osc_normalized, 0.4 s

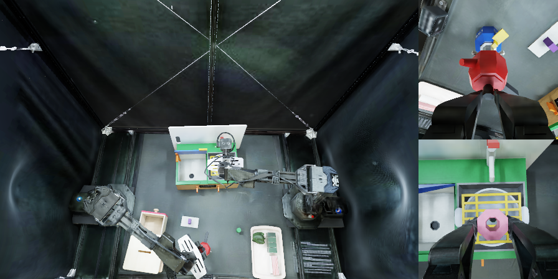R 178 -63 212, 58 2 -81, 5 -100 1, 34. L -200 23 176, 18 -30 -94, 85 53 -1, 13. Camera -219 17 1239, 44 -1 -90, 1 -100 2

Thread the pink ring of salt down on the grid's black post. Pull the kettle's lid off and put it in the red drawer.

[0.008, -0.019, -0.072, 0.000, 0.000, 0.000, 1.00, 0.000, 0.000, 0.000, 0.000, 0.000, 0.000, 1.00]
